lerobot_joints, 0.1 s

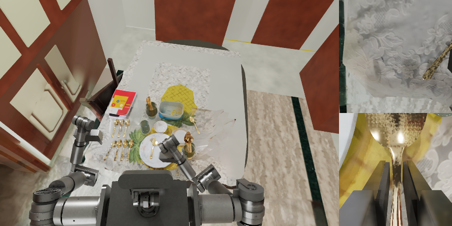R joints 130 -103 -124 -85 -8 134 37, 342 -149 34, 5 -34 -94, -16 -93 33, 9. L joints -116 -88 106 -110 -13 133 -20, 458 404 98, 1 -2 -100, -5 -100 2, 80. Camera -110 -49 1316, 55 -4 -83, -2 -100 3
{"right_j1.pos": 130.4, "right_j2.pos": -103.2, "right_j3.pos": -124.0, "right_j4.pos": -84.7, "right_j5.pos": -7.7, "right_j6.pos": 133.7, "right_j7.pos": 36.8, "right_grip.pos": 11, "left_j1.pos": -115.8, "left_j2.pos": -88.2, "left_j3.pos": 105.8, "left_j4.pos": -110.2, "left_j5.pos": -13.2, "left_j6.pos": 132.8, "left_j7.pos": -20.2, "left_grip.pos": 100}

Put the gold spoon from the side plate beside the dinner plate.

{"right_j1.pos": 130.1, "right_j2.pos": -102.4, "right_j3.pos": -123.9, "right_j4.pos": -82.6, "right_j5.pos": -7.3, "right_j6.pos": 131.0, "right_j7.pos": 36.5, "right_grip.pos": 0, "left_j1.pos": -115.4, "left_j2.pos": -88.0, "left_j3.pos": 105.6, "left_j4.pos": -110.5, "left_j5.pos": -13.3, "left_j6.pos": 132.7, "left_j7.pos": -20.0, "left_grip.pos": 100}
